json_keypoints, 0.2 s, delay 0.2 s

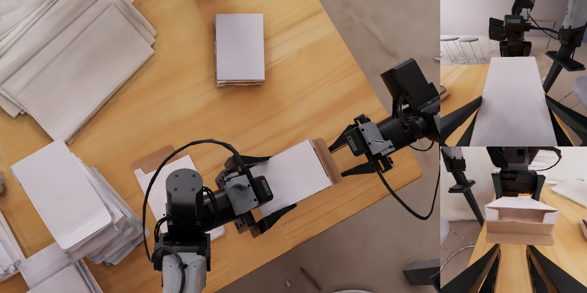R 291 -159 64, 9 93 -35, 100 -9 4, 42. L 311 -56 80, -12 -97 -23, -99 12 2, 87. Camera 206 120 1264, 17 -11 -98, -52 -86 0
{"right": {"points": [279.8, -270.6, 106.2, 260.4, -156.2, 62.7, 321.9, -161.6, 65.0]}, "left": {"points": [326.1, 59.6, 107.7, 258.6, -49.8, 80.8, 364.3, -62.7, 79.0]}}

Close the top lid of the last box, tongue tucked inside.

{"right": {"points": [289.7, -268.2, 124.3, 275.9, -153.7, 81.3, 330.5, -160.0, 82.1]}, "left": {"points": [326.1, 59.6, 107.7, 260.5, -50.1, 80.7, 362.7, -62.4, 79.0]}}
